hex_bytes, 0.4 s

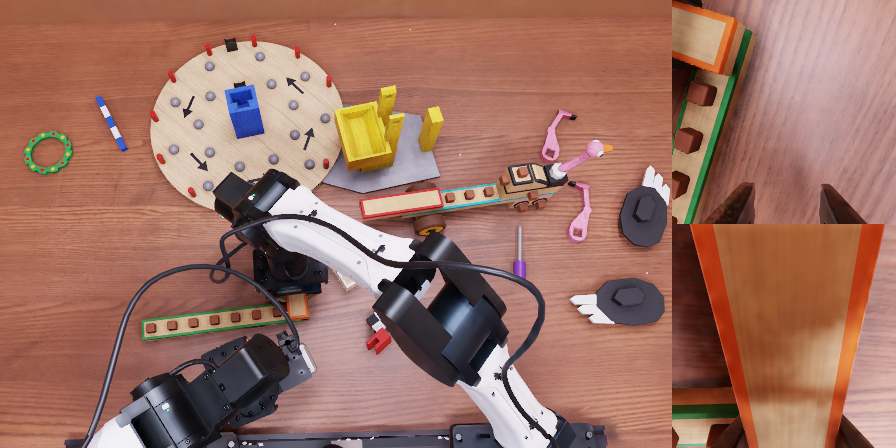R -49 857 183, 5 96 -26, 99 -2 13, 31. L -92 823 75, 24 90 36, 43 23 -87, 27. Camera 895, 1 95 33, 100 -1 0

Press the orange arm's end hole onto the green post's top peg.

8067F981580C8217F1FFF800800800800800800B3B
